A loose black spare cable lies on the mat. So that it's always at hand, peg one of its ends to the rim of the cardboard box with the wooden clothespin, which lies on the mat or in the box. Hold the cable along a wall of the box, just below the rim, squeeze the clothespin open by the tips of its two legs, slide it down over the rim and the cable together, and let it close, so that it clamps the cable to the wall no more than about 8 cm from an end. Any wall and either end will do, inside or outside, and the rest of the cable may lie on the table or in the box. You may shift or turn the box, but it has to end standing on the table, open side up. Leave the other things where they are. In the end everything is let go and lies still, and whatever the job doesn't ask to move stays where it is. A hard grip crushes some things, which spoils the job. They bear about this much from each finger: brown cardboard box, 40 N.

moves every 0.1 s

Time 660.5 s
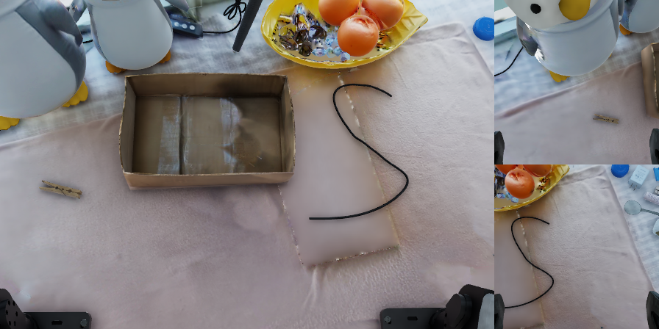C569 R589596319500587550600501498098 L413601318500589545600501498098

R490504495500492500500 L502506492496494497500
R480509490500483500500 L505512483491488493500
R474514486501477500500 L505519479488482491500
R469513486504472501500 L506521481489479490500
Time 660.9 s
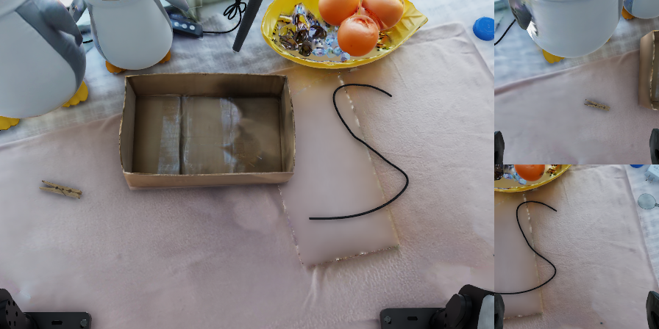C569 R586601316495589546600501507098 L414605314501593537600496507098

R469514488505470501489 L506523484489478490490
R469517489505469501489 L507524485489478490490
R470520490504469501488 L507524488489478490489
R471520490504469502493 L507525489489478490494
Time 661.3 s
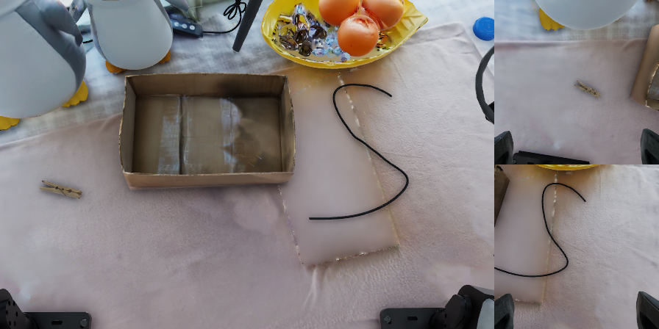C569 R578610311481588543593503537083 L415615309505597522594488532085

R472520490505468502490 L507526492488478490491
R472521491505468502493 L507528494488478489494
R472521491506468502490 L507530496487478488491
R473521491506468502493 L507529498488477488493
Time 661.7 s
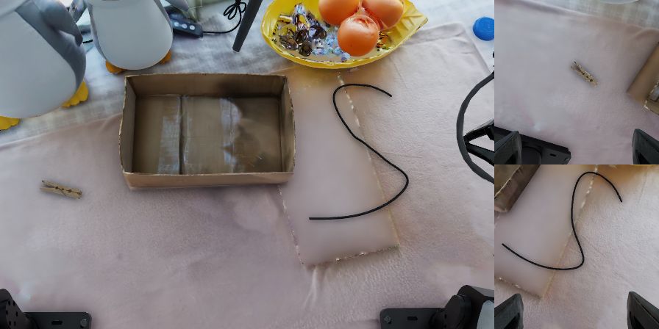C569 R572620308468588535578504562071 L417625306511599508584486552073

R474521490506468502490 L505529501488477488491
R475521491506468502493 L504529501488476488494
R476522491506469502490 L504529501488477488491
R476523492505469503492 L505528501488477488493
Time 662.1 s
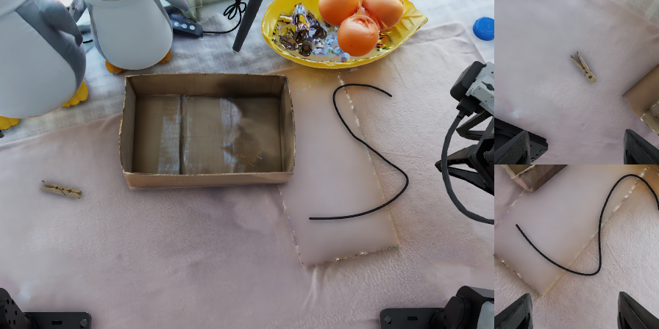C569 R566629304458587525557504582058 L418635305521598497569487571062

R477525492504469503489 L505528503488477488490
R478526493504469503493 L505529503488477488493
R479527492504469503490 L505529503488476488491
R479527492504470504493 L505528503488476488494
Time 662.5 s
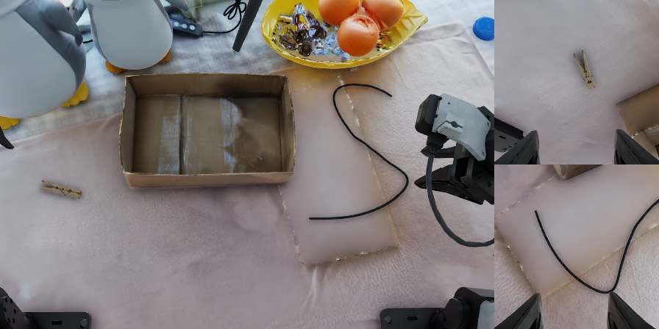C569 R561639301452587512531504595044 L418646306532594490551492586050

R480528492504470504491 L505528504487477488500
R481528492503470504494 L505528504487477488500
R482526493503472504500 L505533505489481490500
R484523494503474504500 L505535506492484492500
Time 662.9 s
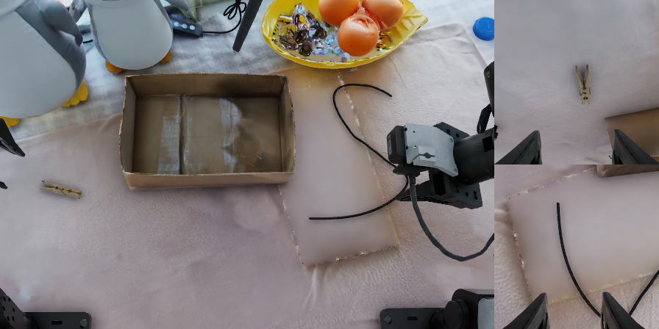C569 R556649299450586498503504600038 L419657307543589486533499595048

R487518494503478504500 L504531505494488493500
R488518495503484504500 L503518502496492495500
R490518497503489503500 L502507502498494497500
R490516496501493503500 L502501503500496498500
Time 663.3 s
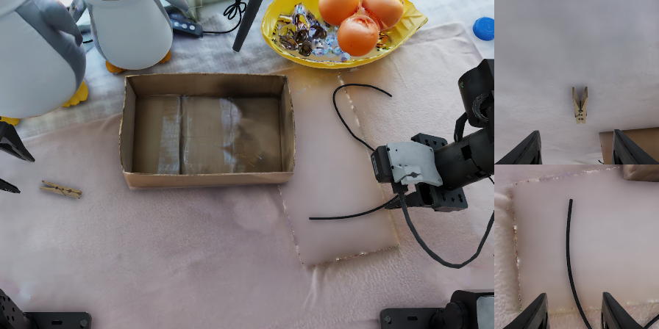C569 R554656298450586492487502599038 L420663307547587485526502596048

R491514496500495503500 L501500502500497498500
R492511497500496503500 L501500502500497498500
R493509497500496503500 L501500502500497498500
R493507498500497503500
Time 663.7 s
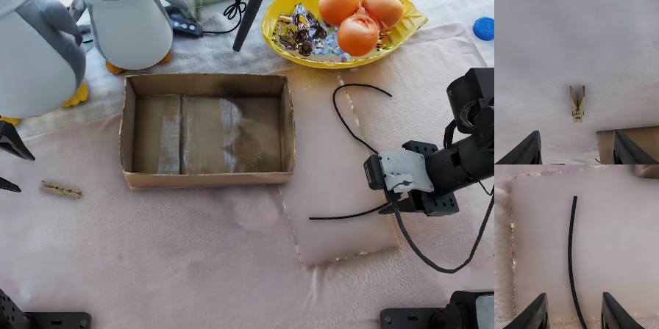C569 R553660297450586491484501599038 L420663308548586486525502597048

R493507498500497503500
R493508498500497503500
R493507497500497503500
R493503497500498503500
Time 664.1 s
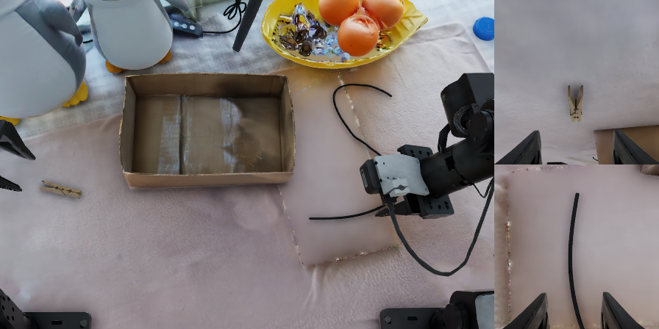C569 R553663297450586490483501598038 L420663308549586487523502597048

R494500498500498503500
R494499499500498503500
R494499500500498503500
R495499500500499503500
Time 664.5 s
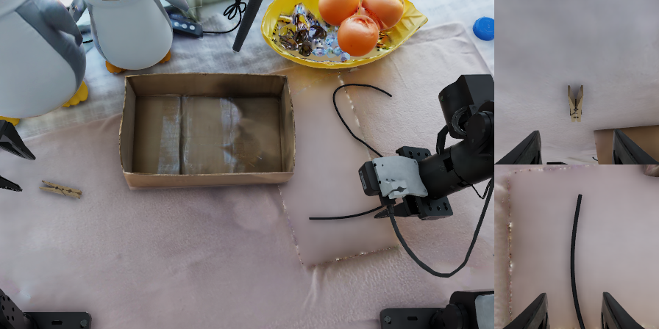C569 R552663296450586489482501598038 L420663308549586487523502597048

R496499500
R497499500
R498499500
hold
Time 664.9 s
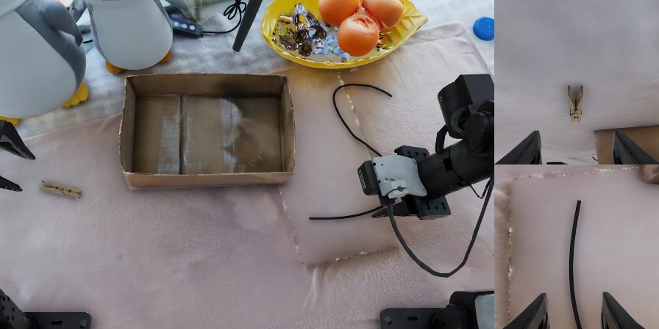C569 R552663296448585490482501598038 L420663308549586487523502597048

hold
hold
hold
R495507497500500500495 L504510497
R492513495500500500495 L508517494
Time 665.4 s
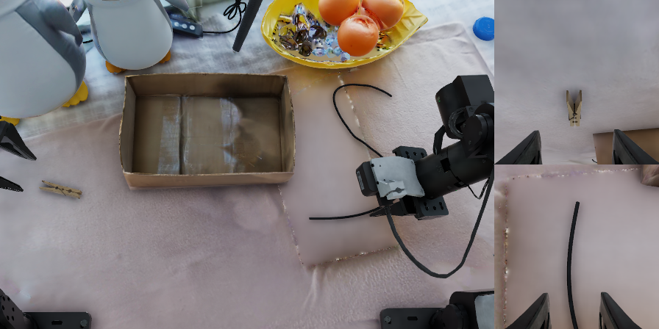C569 R551664296448585490480499598034 L420665308549586488523501597048

R492512493 L509516492
R494512495497502499500 L507512495
R494513497498502499500 L506509500
R495513497497502499500 L506508501
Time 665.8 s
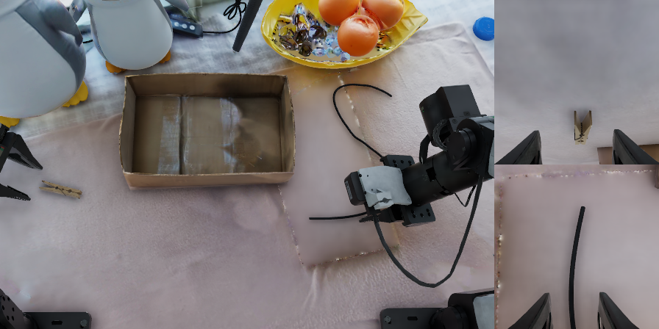C569 R548669295448585490478498598033 L421670306549586488522501598048

R497511496497503499500 L507506501
R498509499498503500500 L507506501
R498508500498503500500 L506506501
R498507499498502499500 L506506501
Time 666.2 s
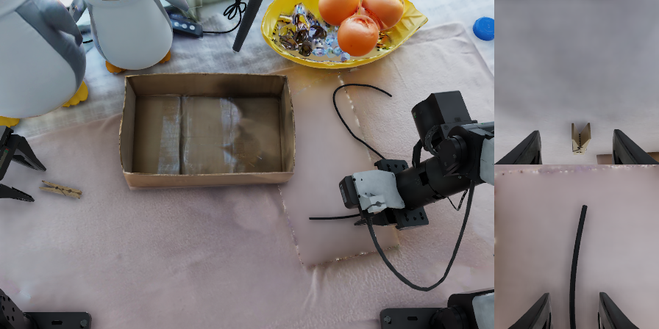C569 R547672295448585490479499598033 L421672307549586488522502598048

R499507499498502499500 L505503501
R499507500498502499500 L505501501
R500506500498502499500 L505499501
R500503500498502499500 L505499501
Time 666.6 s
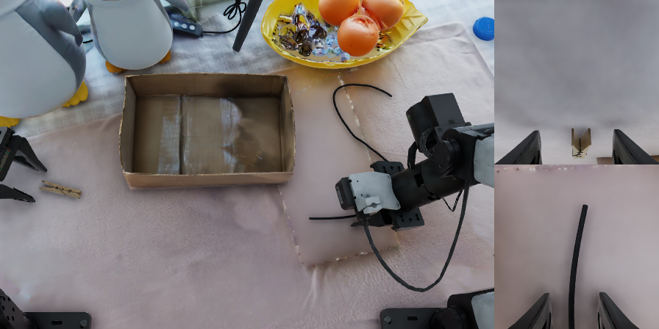C569 R546674295448585489479500598033 L421673307549586488522502598048

L505499501
L505499501
L504499501
L502499501
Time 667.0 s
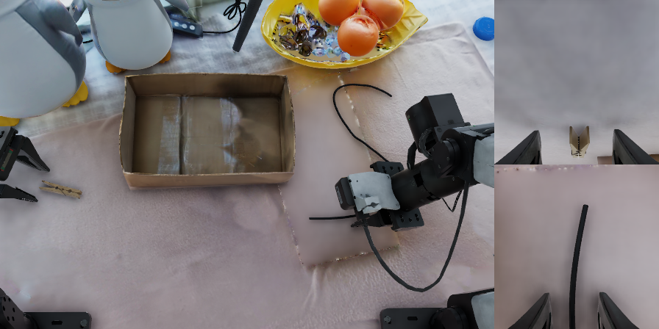C569 R546674295448585489479500598033 L422673307549586487523502597048

hold
R501502501
R501504501
R501503500
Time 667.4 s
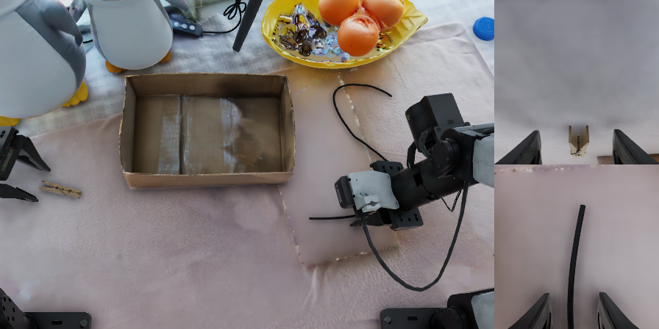C569 R546674295448585489480500598033 L422673307549586487523502597048

R502503499
R502503499
R502503499
R502503499
R502503499
R502503499
R502503499
R502503499 L501501501500501500484
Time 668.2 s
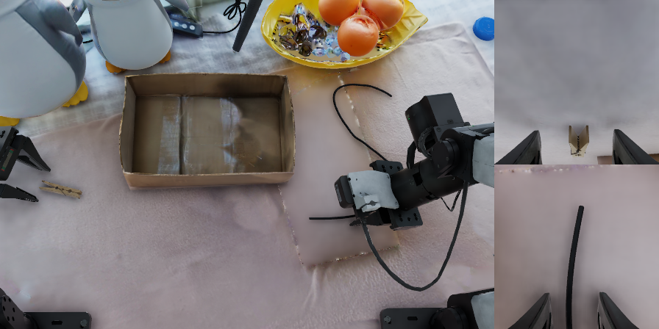C569 R546674295447584489480500598033 L422673307549586487523502597044

R502503498 L502502501501501500484
R502503499 L503503501501501500482
R502503498 L502503501500500500489
R502503499499500499466 L502502499500500500482
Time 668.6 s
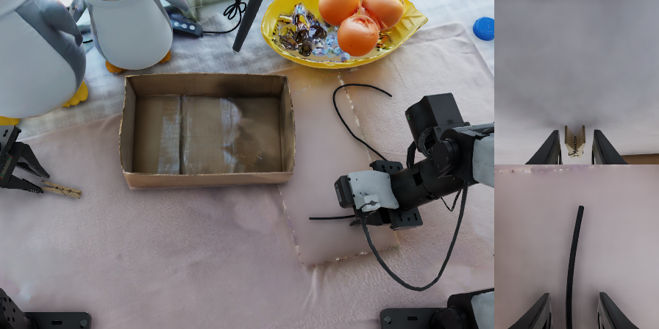C569 R546674295447584489481500598022 L423673307549586487524501597019

R502503498499500499467 L501502499500500500487
R503503499500500498489 L500502499500500500494
R503503499 L500502499
R503503499 L500502499
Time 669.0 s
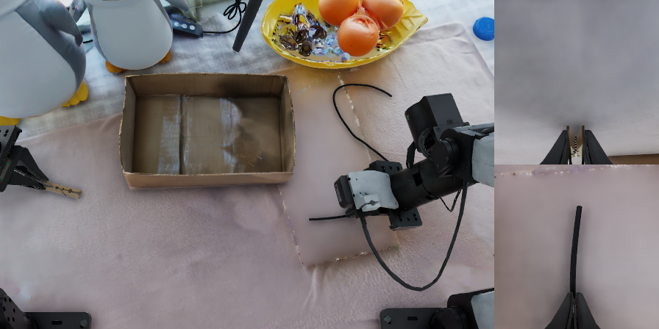C569 R546674295447584489481501598003 L423673307549586487524501597011

R503503499 L500502499
R503503499 L501502498499500500490
R503503499 L501502498499500500490
R503503499 L500502498
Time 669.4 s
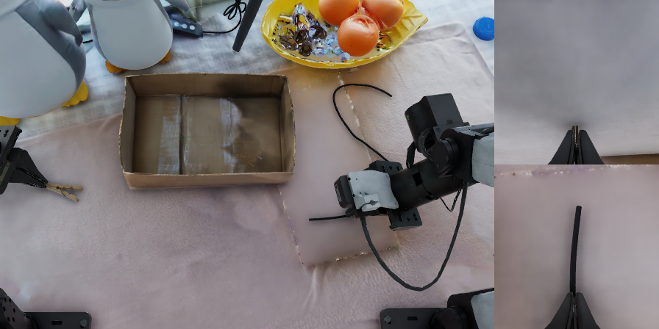C569 R546674295447584489481501598003 L423673307549586487524501597004

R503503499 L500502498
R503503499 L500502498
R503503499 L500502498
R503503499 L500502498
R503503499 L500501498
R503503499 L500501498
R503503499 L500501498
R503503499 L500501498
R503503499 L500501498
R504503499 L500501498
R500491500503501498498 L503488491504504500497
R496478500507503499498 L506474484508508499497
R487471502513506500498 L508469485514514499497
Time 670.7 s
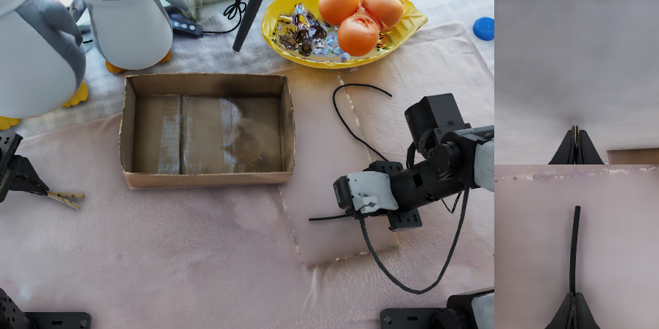C569 R545671295447585493481497598003 L425671303550586486526500596002

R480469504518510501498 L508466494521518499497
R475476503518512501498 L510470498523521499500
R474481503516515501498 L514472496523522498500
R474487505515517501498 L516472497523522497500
